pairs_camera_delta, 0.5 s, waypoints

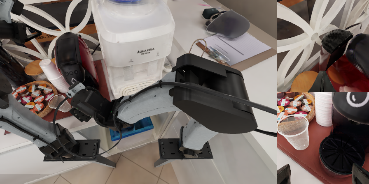R -232 38 516, -70 -19 68, 59 -69 41, 75. L -407 -240 503, 39 -33 86, 89 36 -26, 0. Camera 571, 0 -55 -83

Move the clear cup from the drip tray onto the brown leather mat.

R: position x=-4 y=+3 z=-11 rotation rx=-0.7 ry=-2.2 rz=-0.7 grip=+1 | L: position x=+0 y=+0 z=+0
